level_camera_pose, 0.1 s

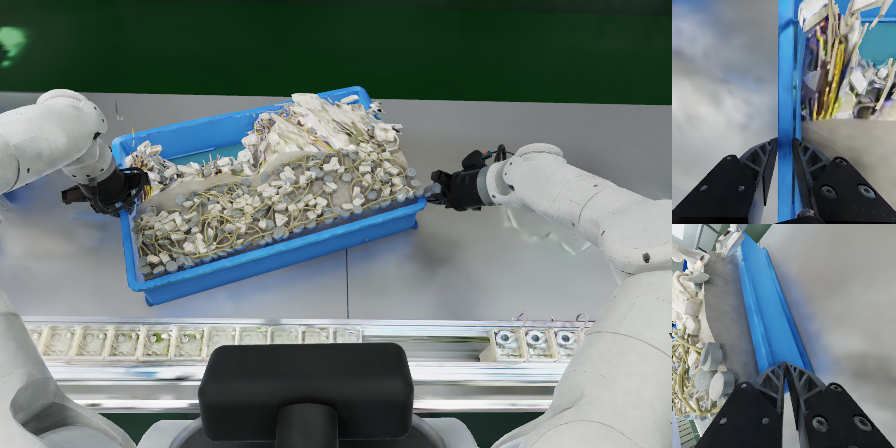R 213 774 572, -61 71 35, 75 66 -2, 0. L -396 754 508, -3 99 10, 94 0 34, 15. Camera 850, 3 84 55, 100 -3 0
R553694393439571535575566498000 L401689377497599510594500534015

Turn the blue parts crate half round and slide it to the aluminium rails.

R553693393438570536574567498000 L401689377496599510594501534014
